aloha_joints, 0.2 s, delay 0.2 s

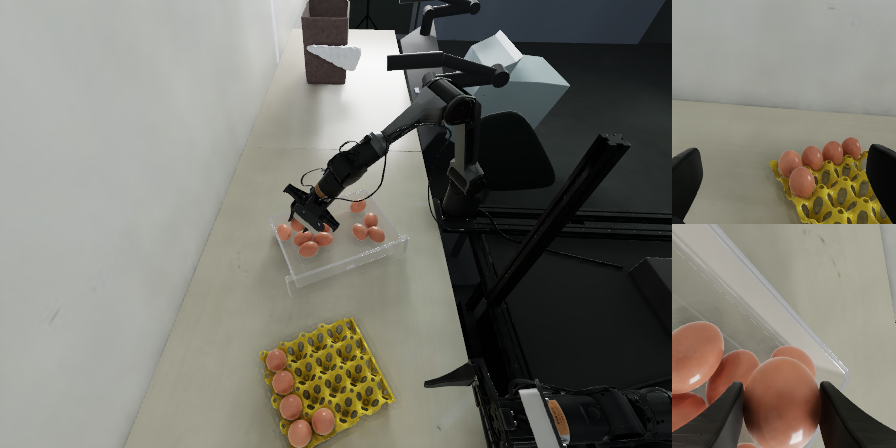R joints 24 111 -74 -25 29 -27, 453 -158 110, 53 -2 -84, 79 -35 51, 42. L joints 6 1 1 -2 10 -3, 185 309 224, 99 8 -12, 9 -99 5, 98. Camera 330 399 736, 3 -66 -75, -100 -5 0
[0.106, 0.020, 0.011, -0.027, 0.172, -0.044, 1.00, 0.424, 1.944, -1.291, -0.443, 0.501, -0.471, 0.42]

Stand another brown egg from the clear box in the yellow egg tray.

[0.106, 0.020, 0.011, -0.027, 0.172, -0.044, 1.00, 0.528, 1.931, -1.254, -0.492, 0.393, -0.357, 0.32]
